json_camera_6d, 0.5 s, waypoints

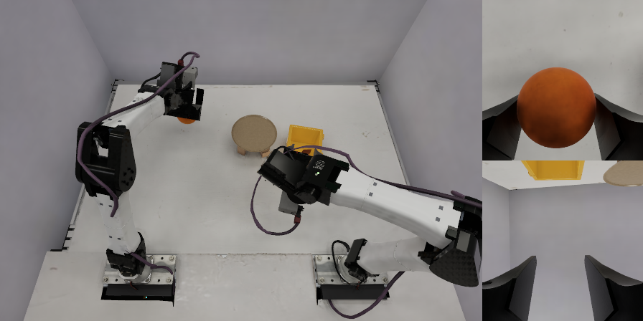R 170 -25 734, 20 -26 95, -97 -21 15, 56. L -188 -164 956, 13 -14 98, 98 18 -10, 74. Camera 870, 0 -49 -87
{"right": {"position": [0.170, -0.025, 0.734], "rotation": [-0.160, 0.944, 0.289, -0.966, -0.210, 0.150], "gripper": 0.056}, "left": {"position": [-0.188, -0.164, 0.956], "rotation": [0.164, -0.973, -0.164, 0.978, 0.182, -0.100], "gripper": 0.074}}

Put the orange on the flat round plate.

{"right": {"position": [0.170, -0.025, 0.734], "rotation": [-0.159, 0.944, 0.289, -0.966, -0.209, 0.151], "gripper": 0.056}, "left": {"position": [-0.018, -0.159, 0.886], "rotation": [0.398, -0.891, -0.217, 0.859, 0.445, -0.253], "gripper": 0.062}}
